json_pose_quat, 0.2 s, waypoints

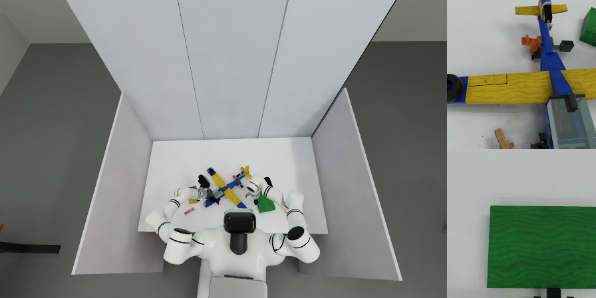R 304 -128 51, 2 -9 -100, -98 -21 0, 30. L 330 119 49, 17 -50 -85, -79 -58 19, 57. Camera -90 41 1522, 46 2 -89, 0 -100 -2
{"right": {"position": [0.304, -0.128, 0.051], "rotation": [0.029, 0.776, -0.629, 0.034], "gripper": 0.030}, "left": {"position": [0.330, 0.119, 0.049], "rotation": [0.197, 0.868, -0.413, 0.190], "gripper": 0.057}}

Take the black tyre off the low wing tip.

{"right": {"rotation": [0.029, 0.775, -0.630, 0.034], "gripper": 0.032}, "left": {"position": [0.334, 0.114, 0.053], "rotation": [0.201, 0.868, -0.409, 0.196], "gripper": 0.060}}
